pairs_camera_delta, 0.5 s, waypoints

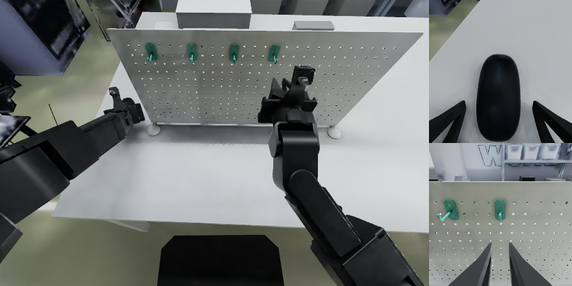R 147 -135 433, 3 -84 54, 100 2 -2, 20. L -348 -124 771, -21 -34 92, 96 -24 14, 83. Base. Camera 622, 0 -50 -86

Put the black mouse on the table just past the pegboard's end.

R: position x=+0 y=+0 z=+0 rotation rx=-0.1 ry=+0.1 rz=+0.0 | L: position x=+3 y=-5 z=-36 rotation rx=-0.3 ry=-1.0 rz=-0.9 grip=+1 | base forward=+0 left=+0 turn_left=-0.1
